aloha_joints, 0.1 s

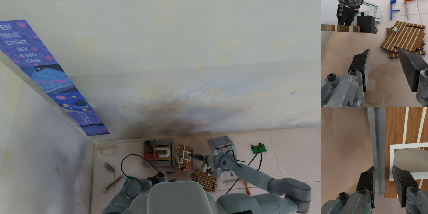R joints -48 21 -38 99 -69 12 3, 328 -186 153, 36 60 -71, 11 73 67, 23. L joints 89 -58 -3 -108 14 -6 37, 202 -56 208, 21 -86 -46, -97 -15 -17, 36. Camera 64 36 1572, 41 -3 -91, -8 -100 -1
[1.558, -1.019, -0.050, -1.887, 0.241, -0.106, 0.649, 0.35, -0.835, 0.369, -0.667, 1.736, -1.213, 0.217, 0.044, 0.23]

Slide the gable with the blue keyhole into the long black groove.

[1.558, -1.019, -0.050, -1.887, 0.241, -0.106, 0.649, 0.35, -0.842, 0.386, -0.689, 1.710, -1.322, 0.235, 0.208, 0.00]
